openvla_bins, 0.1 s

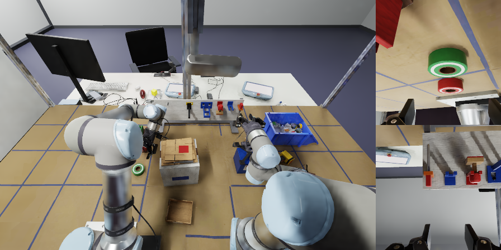R 298 -46 837, 3 -54 84, -100 -2 2, 46. L -279 187 965, -37 93 1, 88 36 -32, 87. Camera 926, 0 -68 -73

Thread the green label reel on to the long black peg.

128 128 128 128 128 128 135 128 127 128 128 128 128 255
